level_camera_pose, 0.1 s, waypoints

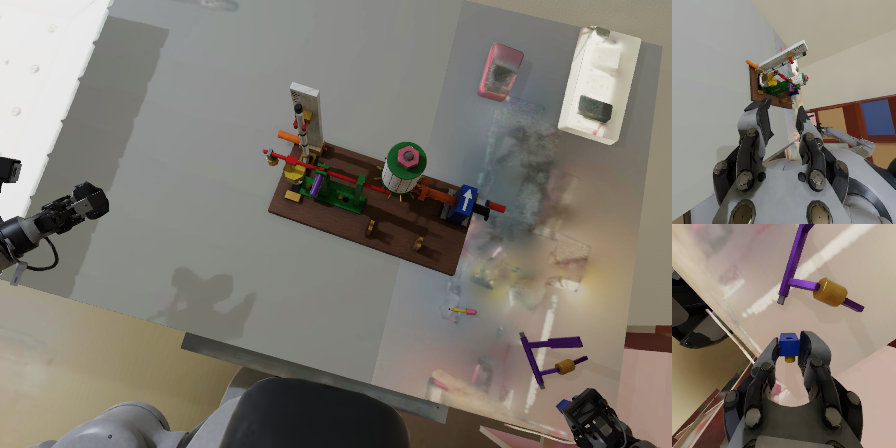R 486 993 -175, -29 87 40, 80 -1 60, 26. L -395 727 203, 80 24 55, 44 -86 -26, 32. Camera 1031, 0 98 21, 100 0 0
R621748206471587540580499560026 L401682301580524555544414474032

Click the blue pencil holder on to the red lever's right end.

R614736211471587539580499561000
